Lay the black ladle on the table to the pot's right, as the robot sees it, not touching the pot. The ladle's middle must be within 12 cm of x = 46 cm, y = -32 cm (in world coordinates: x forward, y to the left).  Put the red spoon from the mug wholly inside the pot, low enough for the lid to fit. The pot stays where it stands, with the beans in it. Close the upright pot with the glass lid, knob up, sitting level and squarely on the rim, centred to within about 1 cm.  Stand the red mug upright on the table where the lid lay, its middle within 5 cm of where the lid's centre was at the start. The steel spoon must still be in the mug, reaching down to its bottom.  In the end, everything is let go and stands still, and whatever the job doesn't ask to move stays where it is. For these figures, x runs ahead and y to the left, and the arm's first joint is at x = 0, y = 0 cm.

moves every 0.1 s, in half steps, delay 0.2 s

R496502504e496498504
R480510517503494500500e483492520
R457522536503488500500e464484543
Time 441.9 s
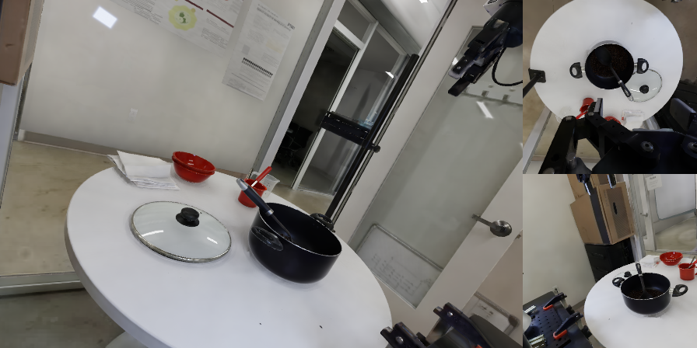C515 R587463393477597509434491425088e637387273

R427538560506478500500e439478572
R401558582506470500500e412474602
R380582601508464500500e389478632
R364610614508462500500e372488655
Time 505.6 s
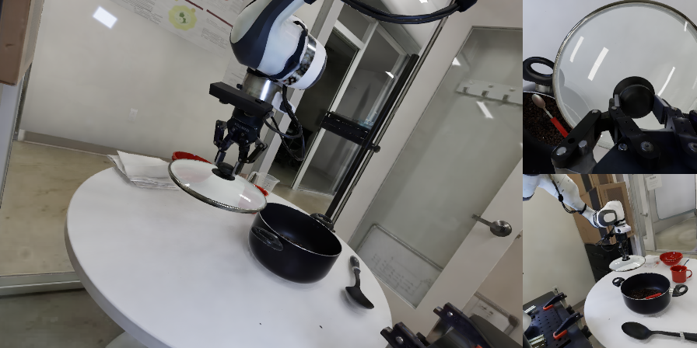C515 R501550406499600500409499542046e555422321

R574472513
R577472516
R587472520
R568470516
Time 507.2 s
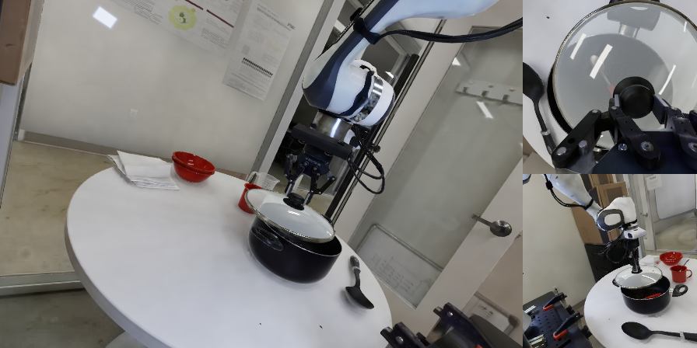C515 R548553413502600499409502542046e568411327

R531470519
R524472518
R520472517
R517472517
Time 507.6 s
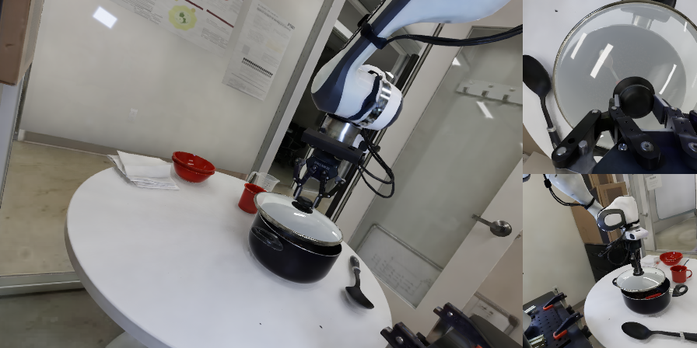C515 R554553414502600499409502541046e570410328

R517470520
R517470520
R514470520
R510470518
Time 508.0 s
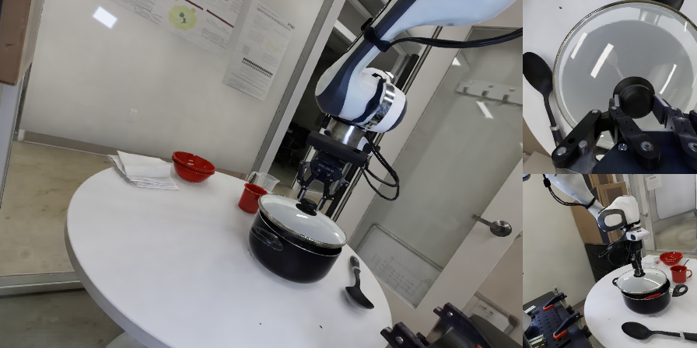C515 R557553414502600499409502541046e571410329

R503470517
R500470517
R499470516
R500472514
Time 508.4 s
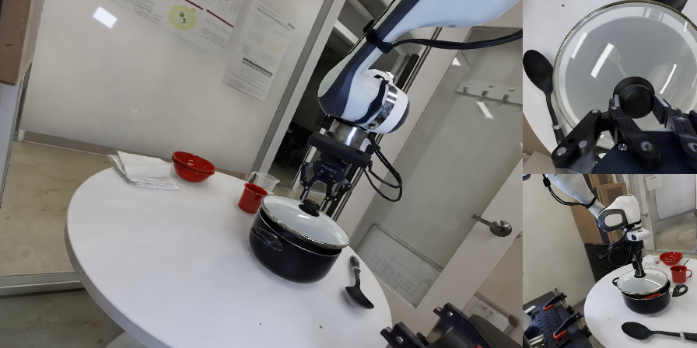C515 R559553414501600499409502541046e572410329

R499480510
R499490501
R499500496
R500504494
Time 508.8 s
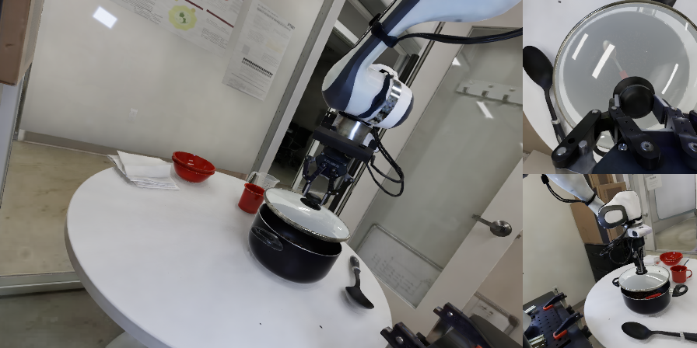C515 R559550417500600501409499542046e573408329

R500506494
R500504497
hold
hold
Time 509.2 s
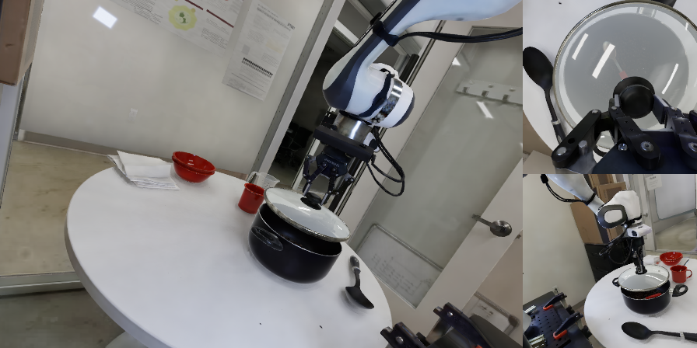C515 R559549416500600501409499542046e573408328

hold
R501502504
R500502503
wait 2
R501514504
R504528507497500500490
R506536508
R504540510
R499534513
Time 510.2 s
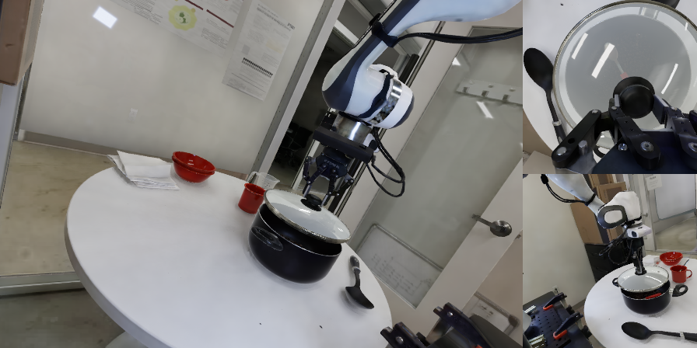C515 R559550415500600500409500542046e573409328

R493528513
R490524513
R489520511
R492520511
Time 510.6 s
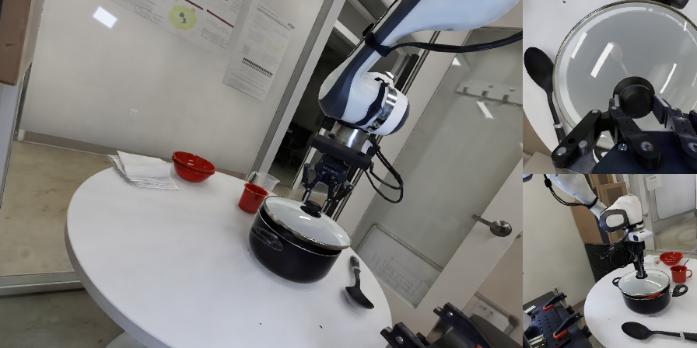C515 R561554415502600498409502542046e571411330

R492518511
R492518511
R492518511
R492518511
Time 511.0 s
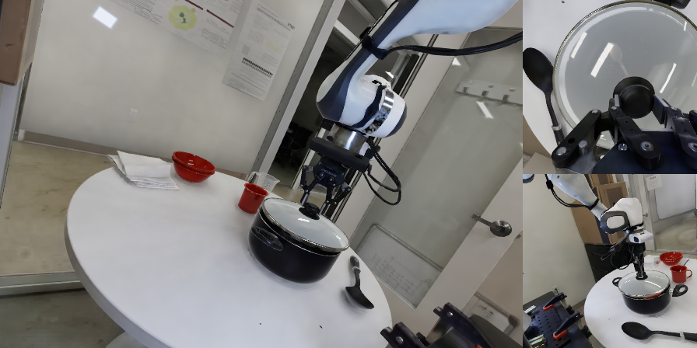C515 R561556415502600498409502542046e571412331

R493518513
R493516513
R493516513
R493516513
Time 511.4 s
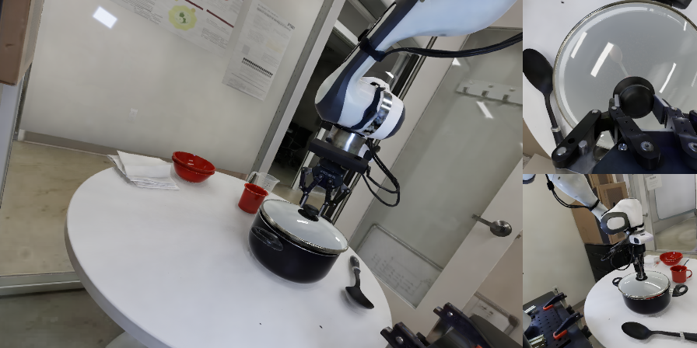C515 R560557415501600497409502542046e571413331

R493514513
R493514513
R492512514
R492510514
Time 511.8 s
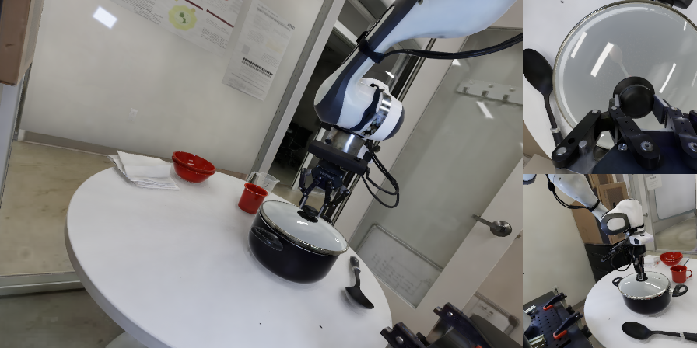C515 R561558415502600497409502542046e570413332

R495510511
R499506507
R499504504
hold
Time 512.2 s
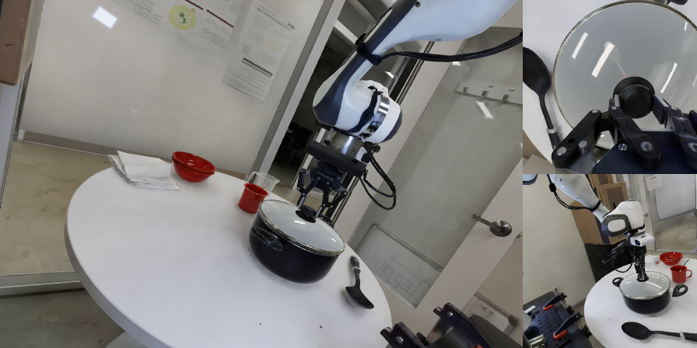C515 R560559416500600499409500542046e571414333

hold
hold
hold
hold
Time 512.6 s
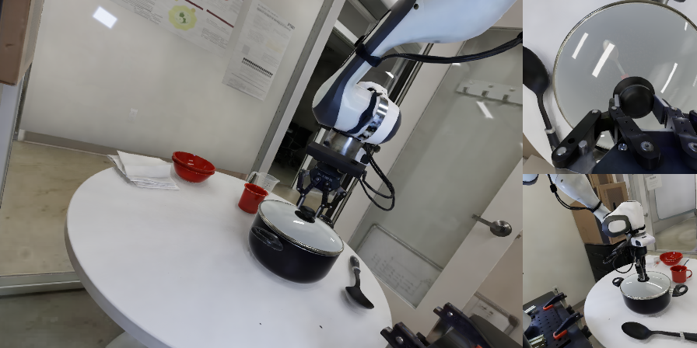C515 R560560417500600499409500542046e571414334

hold
R501498499500500500517
R501498499500500500517
R501498499500500500517
R501500496500500500511
R504502493
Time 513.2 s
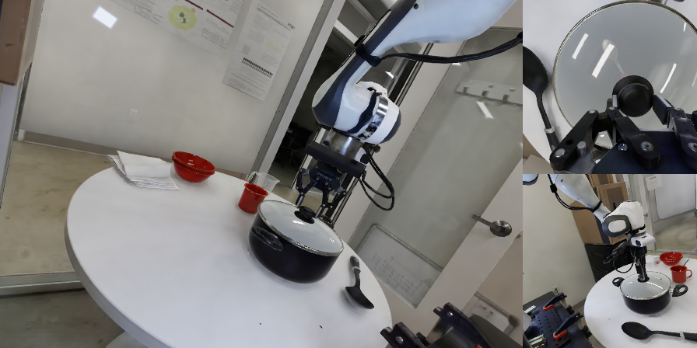C515 R559559418499600499409500542055e571414334

R506502491
R506502491
R506502491
R506502491
R504500493
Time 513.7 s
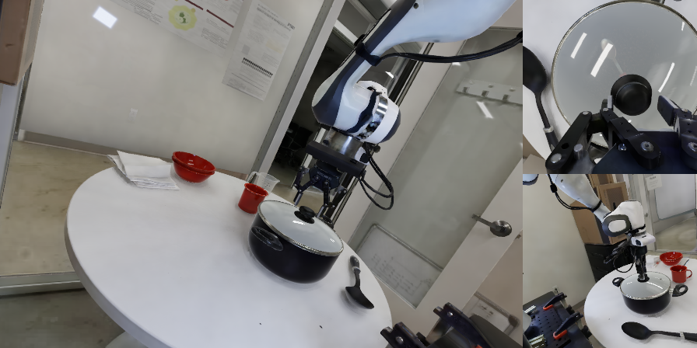C515 R559559418499600500409499542062e571414334

R501500496
hold
R500484500
R499470501
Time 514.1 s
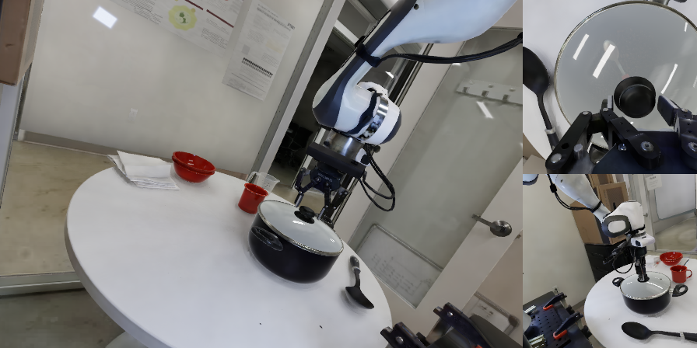C515 R560560417500600499409500542062e571414333

R493448516
R488432527501500499500
R477446547501500496500
R467468566503500494500
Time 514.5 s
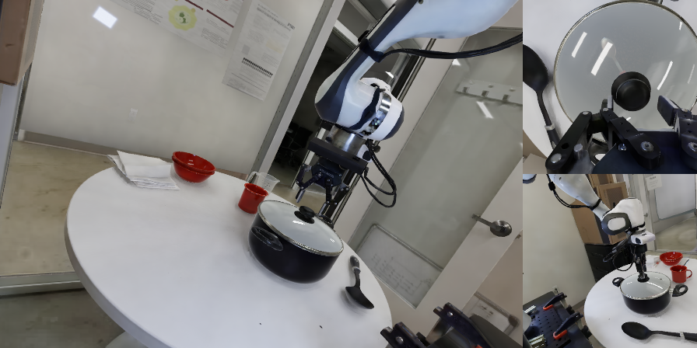C515 R559556419498600501409498542062e572413333

R463492581504502493500
R462512591504504490500
R463528601504504487500
R465538605504504487500
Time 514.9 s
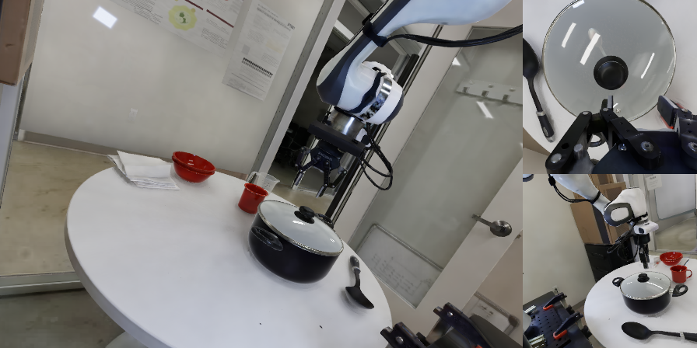C515 R554548426496600504409495541062e572412332

R465546608505504486500
R465550608507504487500
R463552607507504487500
R462558605510504487500
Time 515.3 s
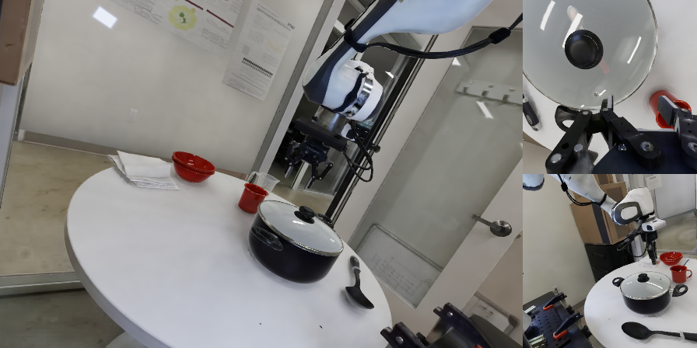C515 R548549439498600509409495541062e568420337

R460562601511506489500
R463562592511506489500
R473556571508504489500
R477554561508504489500
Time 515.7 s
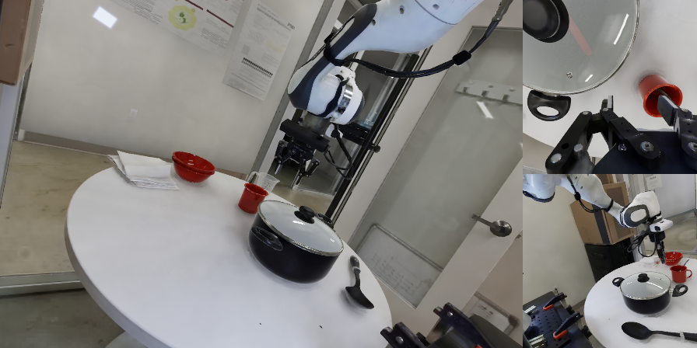C515 R544552451500599514409494541062e565430341

R482548553507504490500
R485544550507504490500
R486542545507504490500
R489540540507504490500
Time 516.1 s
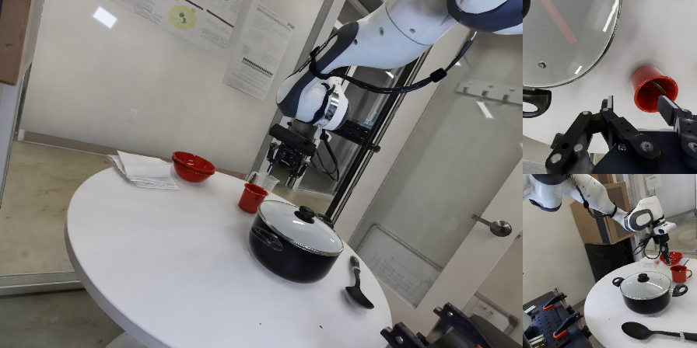C515 R539558460503598519409494541062e563440345

R492536528504504490500
R493536524503504491500
R493534524503502491500
R493534524503502491500
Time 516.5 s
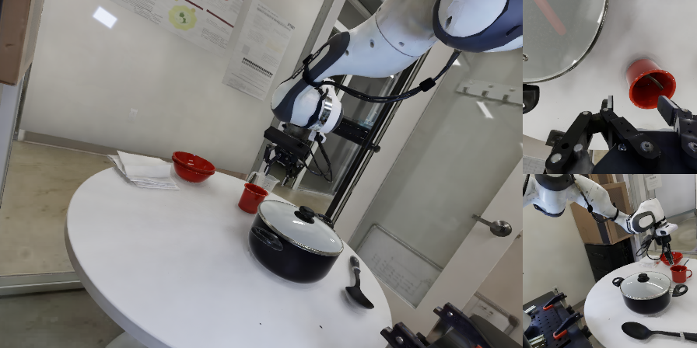C515 R538560464504597522409494542062e563445347

R496536524504504493500
R496534521503504491500
R499532516503504491500
R497528511501504493500
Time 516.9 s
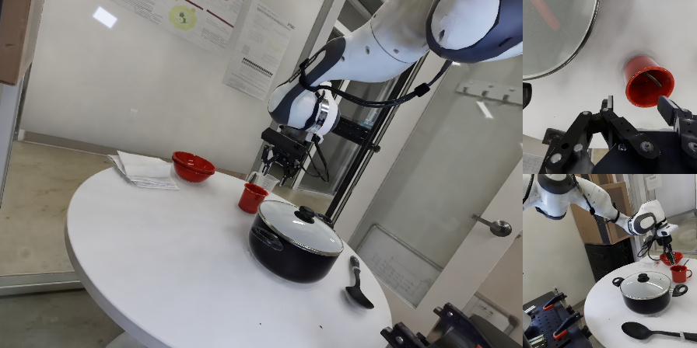C515 R537561466505597524409494541062e563449348

R499526507501504493500
R499524507500504494500
R500524506500502494500
R500522506
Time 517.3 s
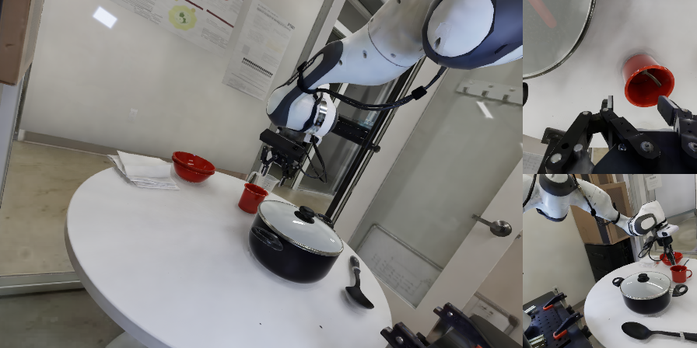C515 R537562467505597525409494542062e563451348

R499516504
R496506504
R496498501
R497494500
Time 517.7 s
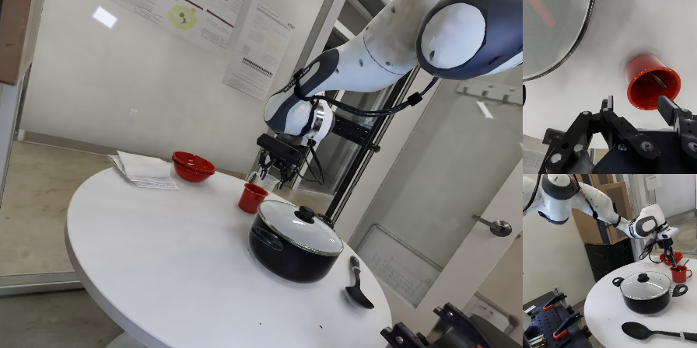C515 R537566468508596525409497542062e563453349

R499494499
R500496497
R501498496
R501498496
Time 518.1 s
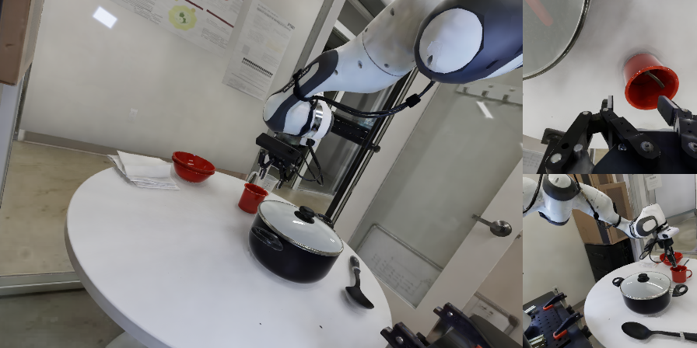C515 R537565468508597525409496542062e563454349

R501498496
R501498496
R501498496
R501498496
R503510500500500500472
R506524503500500500472
R509542508500500500474
R509558514500500500484
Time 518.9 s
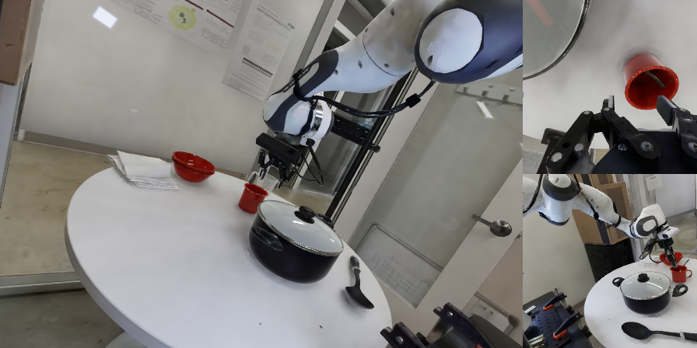C515 R537565468508597525409496542055e563455349

R504560518500500500493
R497558523
R493550521
R490542521
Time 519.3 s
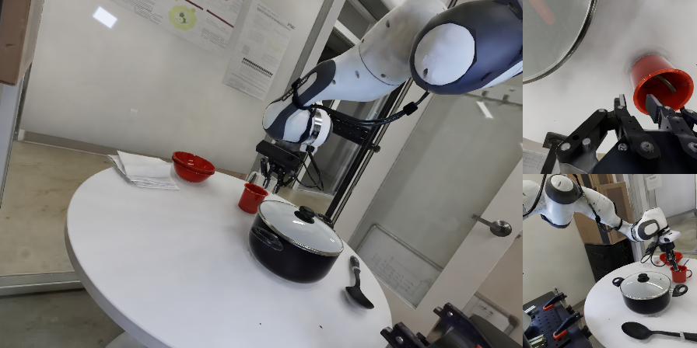C515 R540571469509597524410498543034e564458350

R488536519
R489530517
R489530514
R489530514
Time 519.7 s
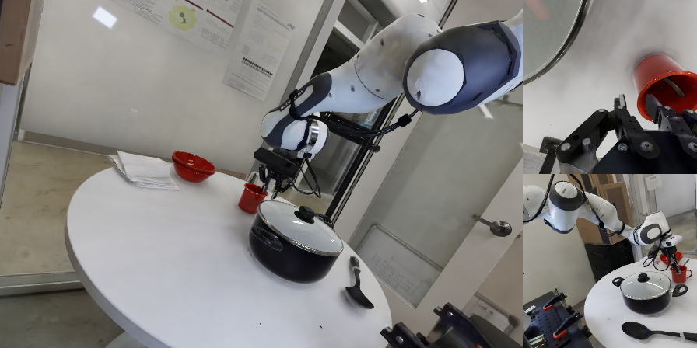C515 R540576470510597524410499543034e566464352

R490530513
R489526511
R490520510
R489514509
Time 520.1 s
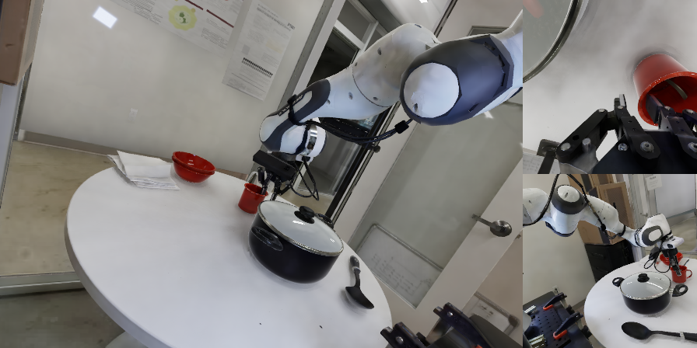C515 R540578471510597524410498543034e567467353

R489512506
R489510506
R490512504
R493510504
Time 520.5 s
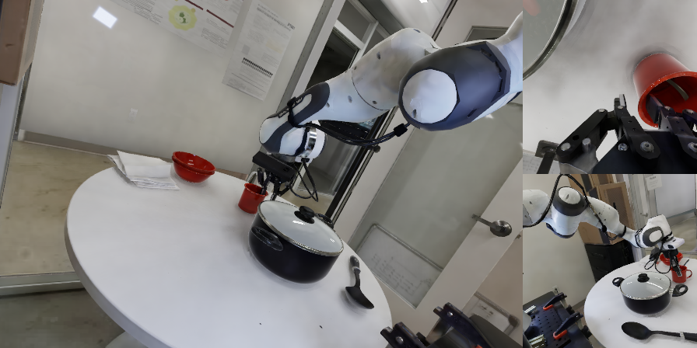C515 R540579472509597524410498543034e568469353

R494508503
R497504503
hold
hold
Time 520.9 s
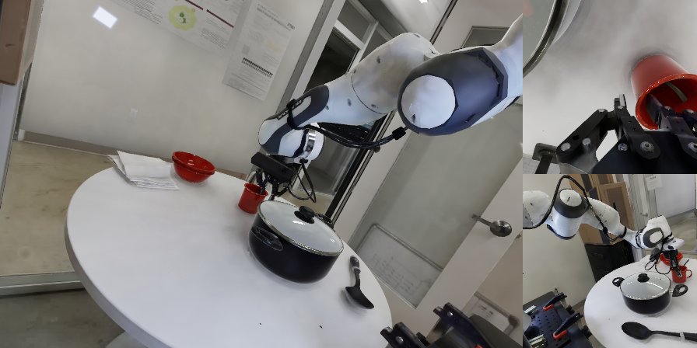C515 R539581472509597524410497543034e569470354

hold
hold
hold
hold
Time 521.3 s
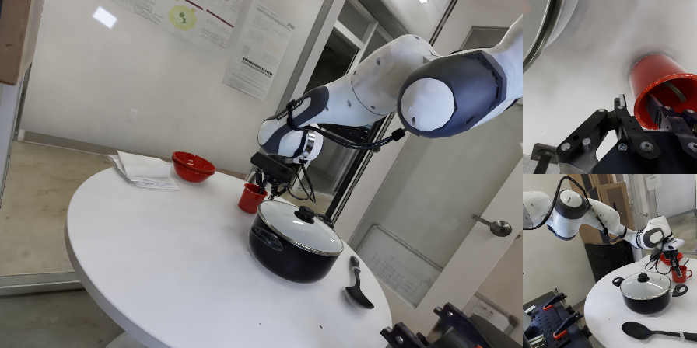C515 R539581473508597525410497543034e569471354

R501500499500500500466
R501500499500500500466
R501500499500500500469
R501500499500500500478
R501500499500500500488
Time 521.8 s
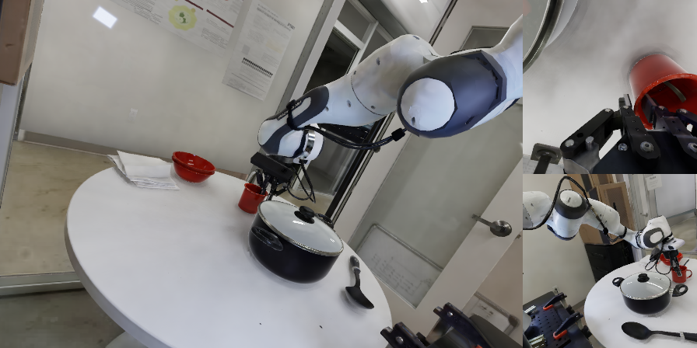C515 R539581473508597525410497543017e569471354

R503500497500500500495
R501500499500500500495
R501500499500500500495
hold
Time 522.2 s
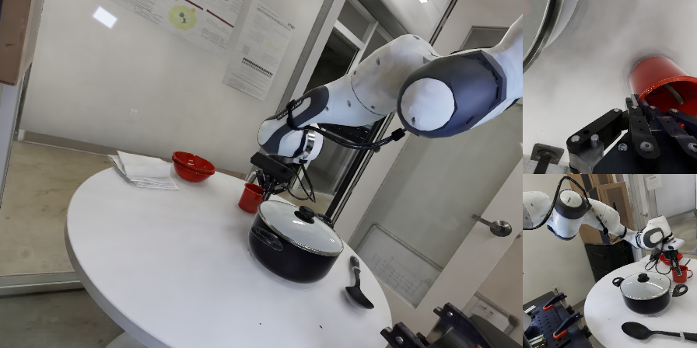C515 R539581473508597525410497543005e569471354

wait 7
R503488497
R503478494
R503454491
R498432490
R496416490
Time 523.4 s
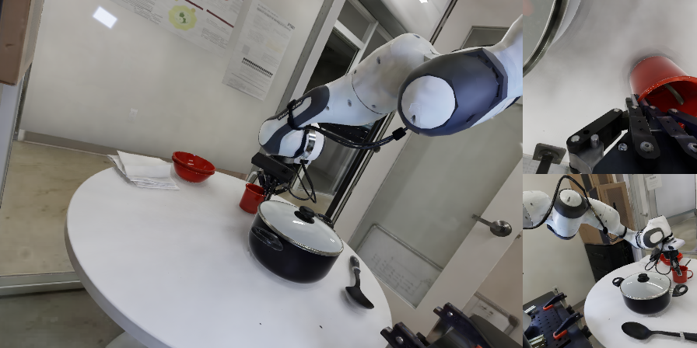C515 R540581472509597524410497543005e569469354

R497408489
R500428492
R504450493
R506470497
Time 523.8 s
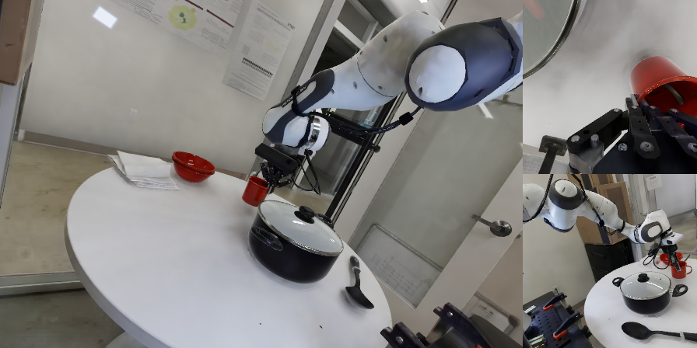C515 R539572471508597524410496544005e567462352

R506482500
R503486503
R502484507
R499482507
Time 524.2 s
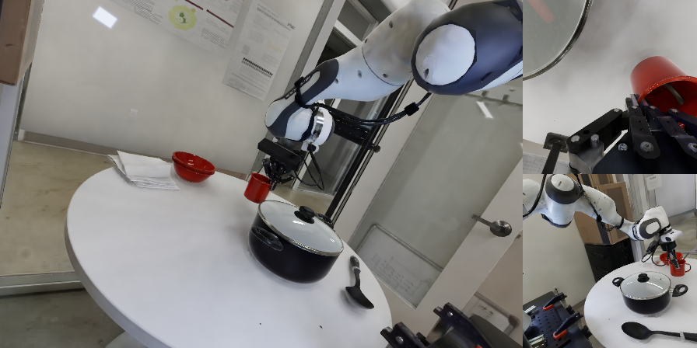C515 R540569470508597523410497544005e566457351

R499484507
R499490504
hold
hold
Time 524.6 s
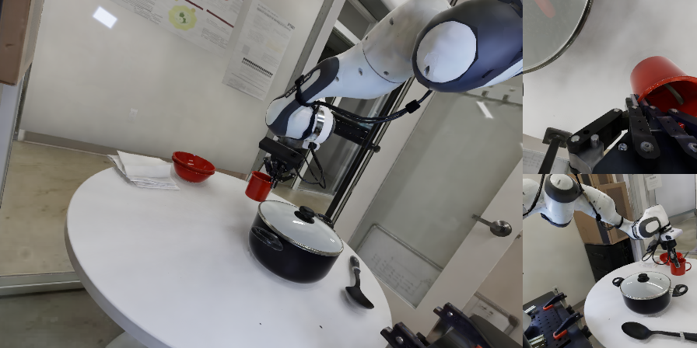C515 R540567471509597525410497543005e565457351

R499504499
R497504500
R497504500
hold
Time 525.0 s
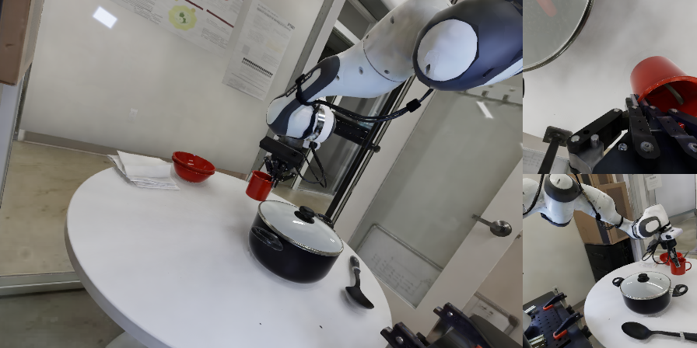C515 R540567470509597525409497542005e565456351

hold
hold
hold
R490502487
R481502471
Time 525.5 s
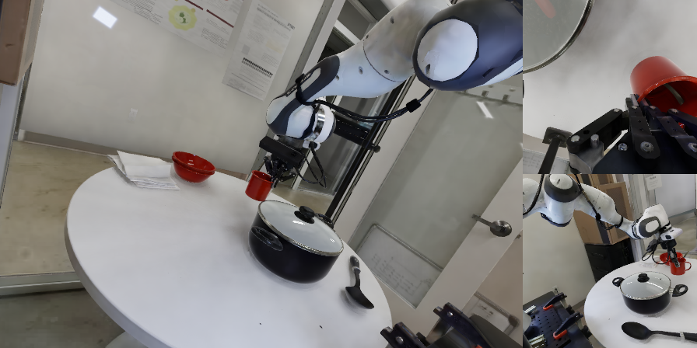C515 R540567470508597524410497543005e565456350

R467502445
R459498424
R461492423
R463488417
R466486414499506501495
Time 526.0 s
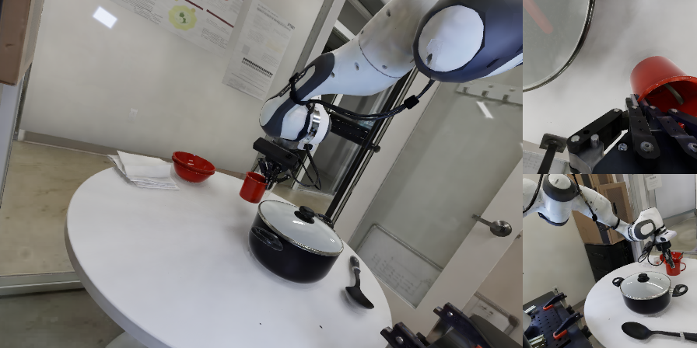C515 R535569464508596525409497541005e561454347

R466486409499508501495
R478486431499508501495
R476486430499508501495
R474488427499508501495
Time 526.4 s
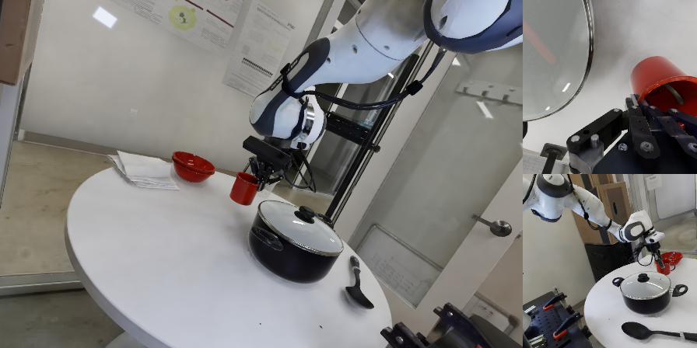C515 R528569453507596525408497540005e556448340

R468488418499508501495
R474488435499506501495
R471488433499506501495
R468488430499508501495
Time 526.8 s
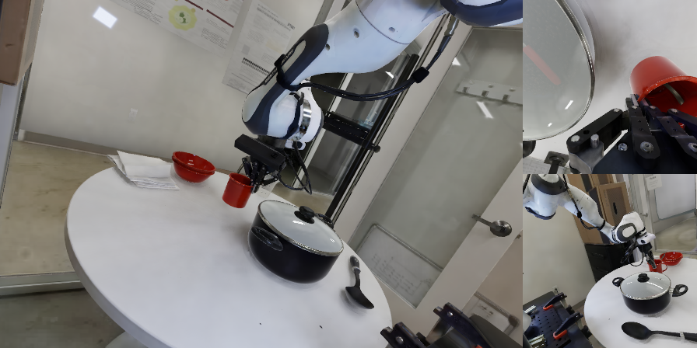C515 R522569442507597525408497540005e552444334

R465486421499508501495
R471486438501508501495
R468486435501506501495
R467488431501506501495
